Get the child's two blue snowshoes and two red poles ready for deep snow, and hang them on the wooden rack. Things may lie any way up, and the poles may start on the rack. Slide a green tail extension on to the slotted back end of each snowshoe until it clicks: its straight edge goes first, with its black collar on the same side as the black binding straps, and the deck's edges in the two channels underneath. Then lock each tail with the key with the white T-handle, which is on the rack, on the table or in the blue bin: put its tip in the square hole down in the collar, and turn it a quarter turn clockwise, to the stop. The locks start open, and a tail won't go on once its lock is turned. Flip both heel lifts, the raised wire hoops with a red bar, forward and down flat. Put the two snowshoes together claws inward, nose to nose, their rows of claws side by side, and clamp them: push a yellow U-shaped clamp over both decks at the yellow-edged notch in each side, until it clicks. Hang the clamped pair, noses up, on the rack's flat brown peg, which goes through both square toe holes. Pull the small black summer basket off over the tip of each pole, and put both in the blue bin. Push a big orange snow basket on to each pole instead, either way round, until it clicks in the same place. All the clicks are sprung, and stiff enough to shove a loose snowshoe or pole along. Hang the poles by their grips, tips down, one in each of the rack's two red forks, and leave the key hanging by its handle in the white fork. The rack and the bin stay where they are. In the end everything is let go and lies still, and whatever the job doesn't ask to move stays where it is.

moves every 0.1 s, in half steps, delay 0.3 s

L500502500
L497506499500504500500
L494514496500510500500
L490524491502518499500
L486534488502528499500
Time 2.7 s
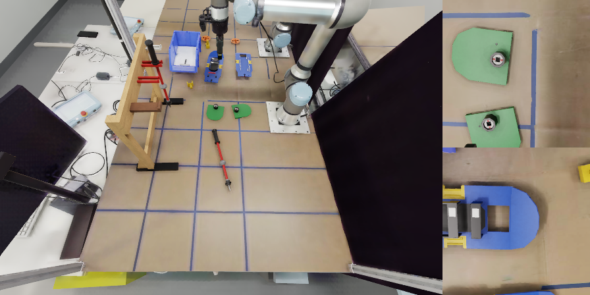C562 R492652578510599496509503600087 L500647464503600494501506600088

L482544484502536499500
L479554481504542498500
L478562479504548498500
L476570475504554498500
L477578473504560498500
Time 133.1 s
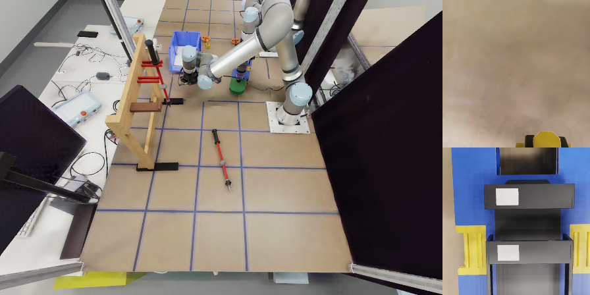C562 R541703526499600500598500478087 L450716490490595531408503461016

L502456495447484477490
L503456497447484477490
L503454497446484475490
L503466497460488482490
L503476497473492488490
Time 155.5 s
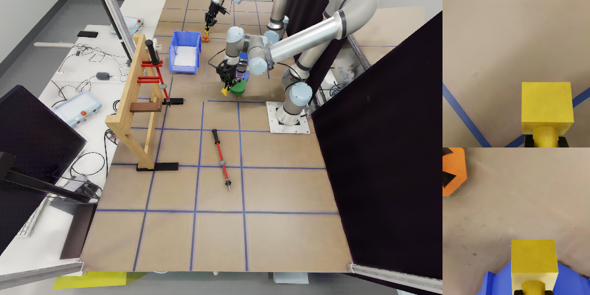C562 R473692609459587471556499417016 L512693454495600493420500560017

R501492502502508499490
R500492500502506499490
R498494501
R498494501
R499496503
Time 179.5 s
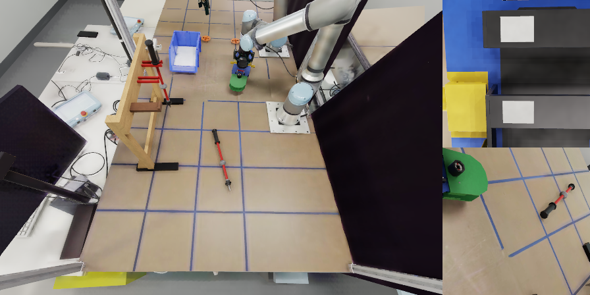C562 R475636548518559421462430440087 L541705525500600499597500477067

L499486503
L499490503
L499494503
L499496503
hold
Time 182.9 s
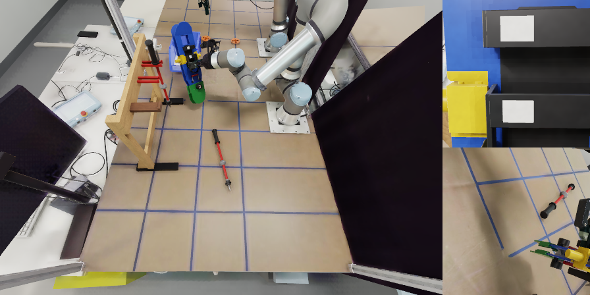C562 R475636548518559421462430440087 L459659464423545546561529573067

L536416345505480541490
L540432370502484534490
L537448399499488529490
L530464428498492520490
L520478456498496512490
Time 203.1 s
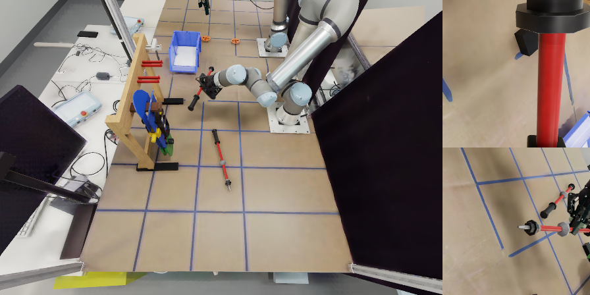C562 R475636548518559421462430440087 L476681445447568550429432518013

L561508550564466442490
L542504536547474458490
L527502523529484472490
L514502513517490484490
L508502508509496492490
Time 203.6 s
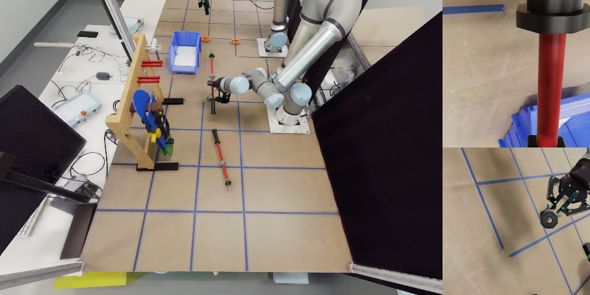C562 R475636548518559421462430440087 L489685455458559569410466473013

L503502503505498496490
hold
hold
hold
hold
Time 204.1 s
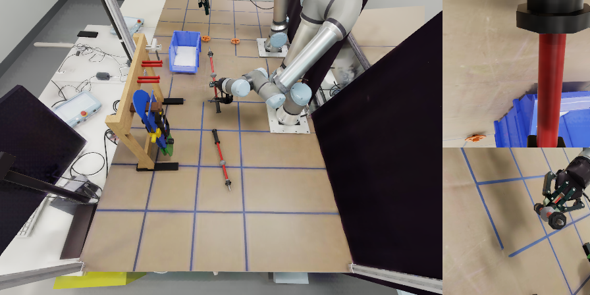C562 R475636548518559421462430440087 L492685458459556572409478466013

hold
R500504489500498504500
R497516462500492511500
R496530424499484522500
R497544377497476534500
R503556335493468544500
R516562304490462552500
R531560289487458556500
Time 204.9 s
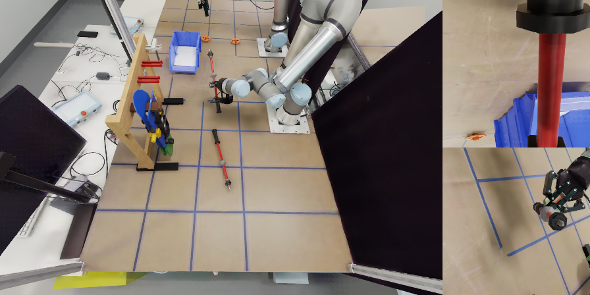C562 R475637544518559422467429438087 L492685458459555573409479465013

R545554291486460554500
R550544313486464548500
R547532356489472535500
R534522403492480523500
R523512442495488513500
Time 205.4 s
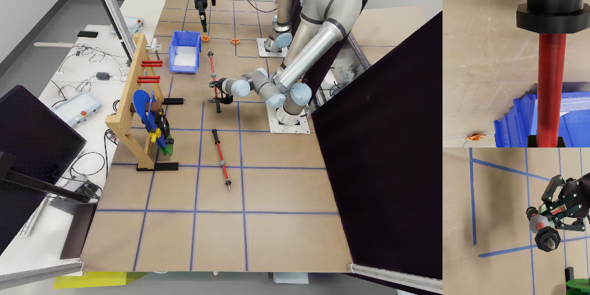C562 R477646516517560422498421439087 L492685458459556572409478465013

R513508470497494508500
R507504486
R504504494
R501502497
hold
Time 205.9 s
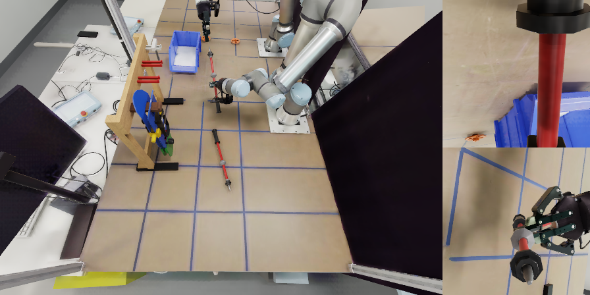C562 R482649502517559421514419443087 L492685458459556572409478465013

hold
hold
hold
R502506490500500500475
R505514481500500500475
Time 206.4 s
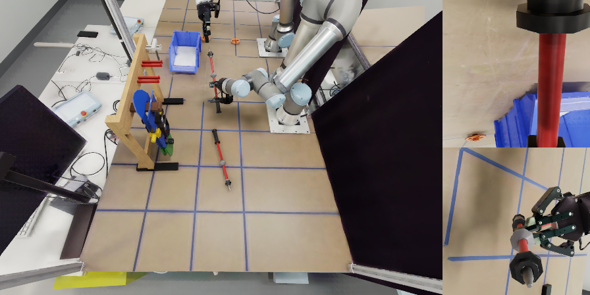C562 R482649501517559421515419443087 L492685458459556572409478465013

R506520473502500499475
R507526466
R507530465501500497488
R508532462
R507532465
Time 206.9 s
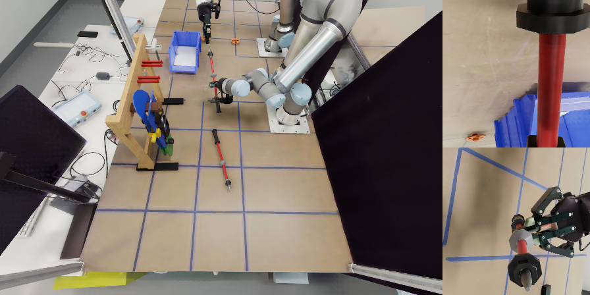C562 R483650499517559421516419443068 L492685458459556572409478465013

R507532465
R508532464
R508532462
R508532462
R508532462
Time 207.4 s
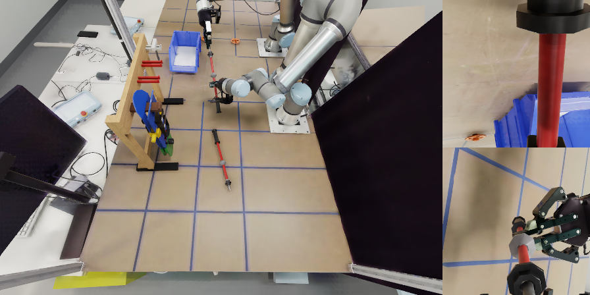C562 R484654494517559421515419443062 L492685458459556572409478465013

R508530464
R506528469
R506524473
R503518481
R502512488
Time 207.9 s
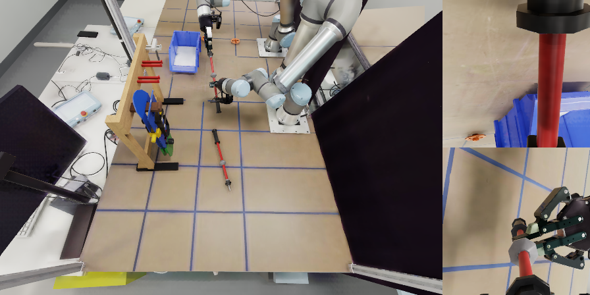C562 R485658488517559421515419443062 L492685458459556572409478465013

R501508493502500499460
R501506497502500499460
R500506500502500499460
hold
R498502501500500500460
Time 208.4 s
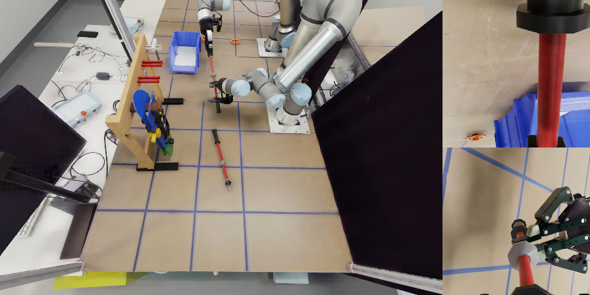C562 R486661485517559421515419443062 L492685458459556572409478465013

R498500501500500500465
R498500501500500500466
R500500500500500500466
R500500500500500500466
hold
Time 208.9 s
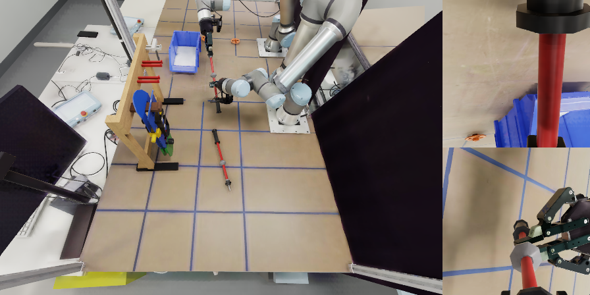C562 R486661485517560422515420442033 L492685458459556572409478465013

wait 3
R498492510
R495484519
R495478528
R491470534
R491466539
R490468537
R490468537
R491468539
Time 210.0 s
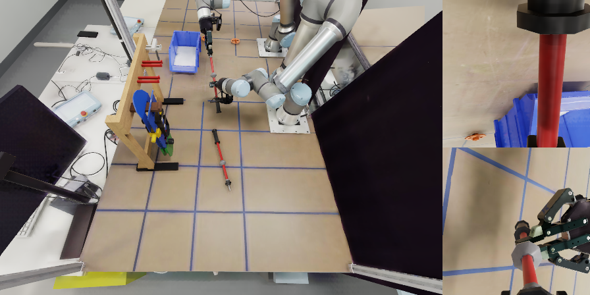C562 R486660488518560422515420442033 L492685458459555573409478465013

R489466540
R490466541
R490466541
R491468539
R493474529
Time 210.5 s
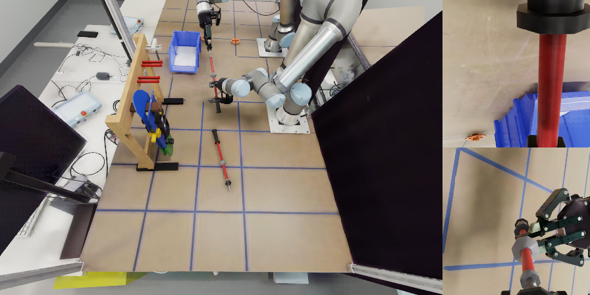C562 R484656493518560422515420442033 L492685458459556572409478465013

R495482519
R496488511
R498492505
R497494503
R499494503
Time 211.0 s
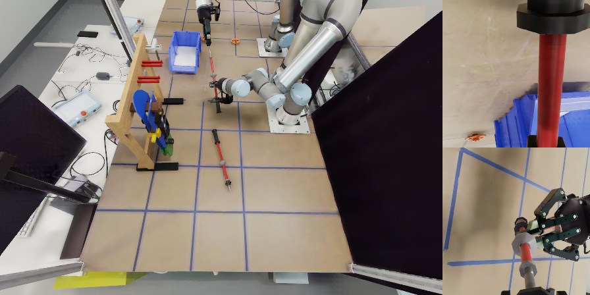C562 R483652498518560422515420442033 L492685458459556572409478465013

R499494503
R499496503
hold
hold
hold
hold
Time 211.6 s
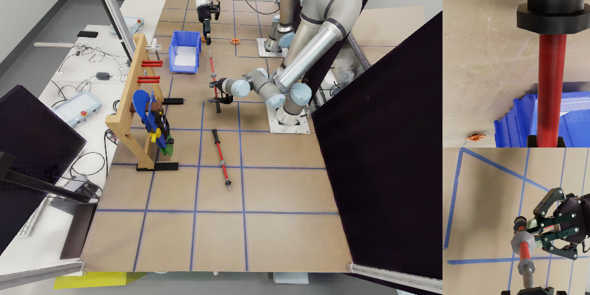C562 R483651499517560422515420442033 L492685458459556572409478465013

R497508503502500499490
R486526513510502498490
R468554531523506497490
R447586553537510495490
R423616579552516495490
R403638605565520494490
R387654631576526496490
R374658652582530498490
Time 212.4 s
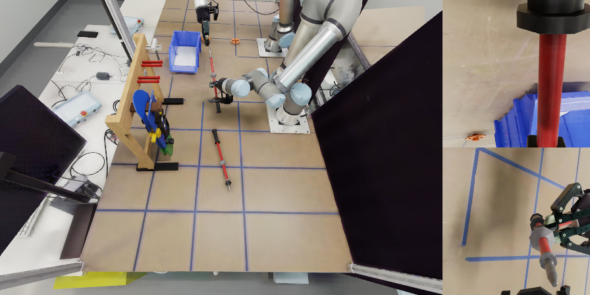C562 R480656502516566426513425436033 L492685458459556572409478465013

R368654670586534498490
R366644679586538502490
R368628680582538504490
R377608675577536506490
R391586658569534508490
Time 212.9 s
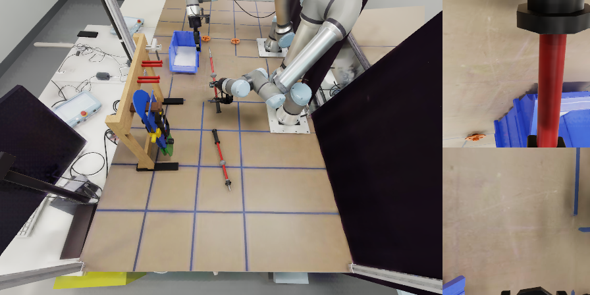C562 R463678522510589455501455411033 L492685458459556572409478465013

R409566633556528509490
R434546600543522508490
R456530565527514506490
R475518537517508504490
R486510519507504501490
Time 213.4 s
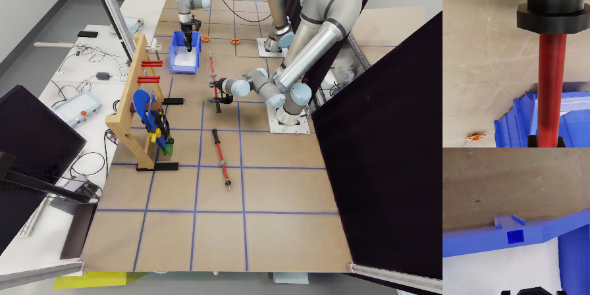C562 R446694546502600491485491401033 L492685458459556572409478465013

R493508509
R497506503
R498506501
R500504500
hold
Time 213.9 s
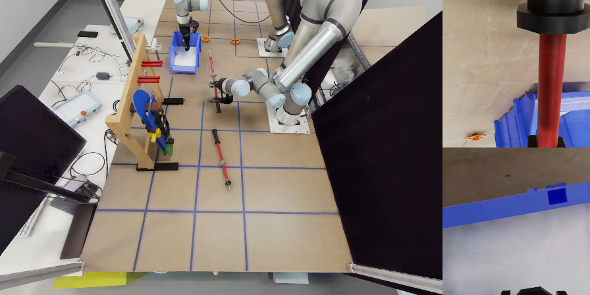C562 R441696553500600500481500402033 L492685458459556572409478465013

hold
R500512500
R500524500
R502536499
R502544499
R502548499
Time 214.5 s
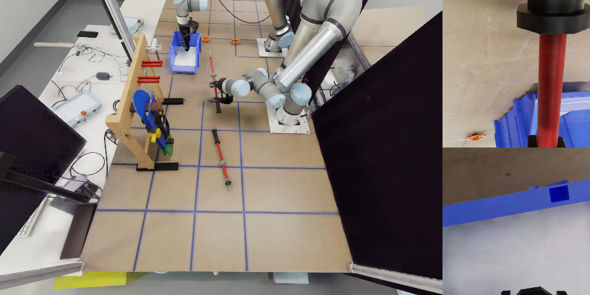C562 R441697553500600500481500402033 L492685458459556572409478465013

R502550499
R502550499
R504542498
R504542498
R504542498
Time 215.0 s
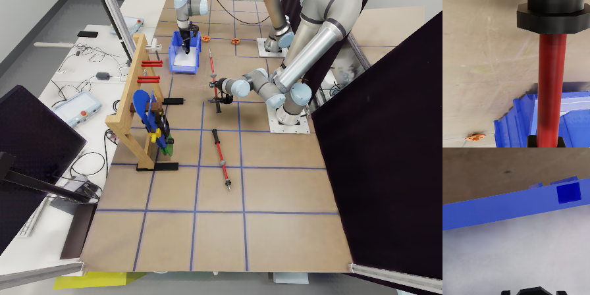C562 R441703553500600500480500402033 L492685458459556572409478465013

R502546499
R502548499
R502550499
R502548499
R503542501
